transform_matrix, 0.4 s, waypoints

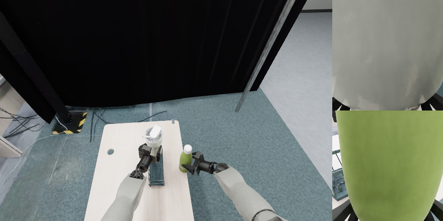R 575 -62 149, 44 84 -32, 88 -47 -1, 71. L 638 127 217, 93 -35 -10, -36 -93 0, 80. Base. Camera 158 59 1069, 66 0 -75, 0 -100 0
right matrix: 0.164 0.882 0.442 0.575 0.277 -0.471 0.837 -0.062 0.947 -0.015 -0.322 0.149; gripper: 0.071
left matrix: 0.093 -0.356 0.930 0.638 -0.037 -0.934 -0.354 0.127 0.995 -0.002 -0.100 0.217; gripper: 0.080
base: 0.000 0.000 0.000

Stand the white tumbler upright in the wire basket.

right gripper: 0.029
left matrix: 0.094 -0.356 0.930 0.630 -0.036 -0.935 -0.354 0.128 0.995 -0.001 -0.101 0.205; gripper: 0.040
